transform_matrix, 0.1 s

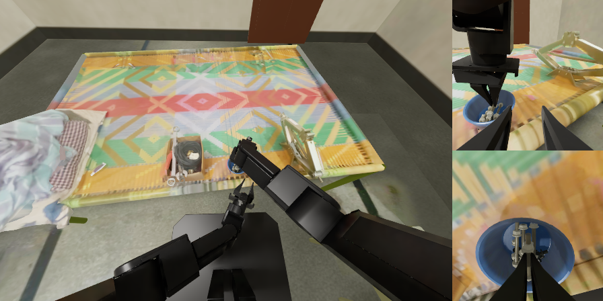R 502 -64 47, 4 7 -100, -40 -91 -8, 4. L 389 -89 100, 90 -44 0, -44 -90 1, 35. Base. Camera 216 25 699, 48 -4 -87, -3 -100 3
right matrix: 0.917 -0.398 0.043 0.502 -0.400 -0.914 0.067 -0.064 0.013 -0.078 -0.997 0.047; gripper: 0.004
left matrix: 0.002 -0.445 0.896 0.389 0.006 -0.896 -0.445 -0.089 1.000 0.007 0.001 0.100; gripper: 0.035
base: 0.000 0.000 0.000

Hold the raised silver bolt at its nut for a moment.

right matrix: 0.916 -0.398 0.041 0.502 -0.400 -0.914 0.066 -0.064 0.011 -0.077 -0.997 0.046; gripper: 0.000
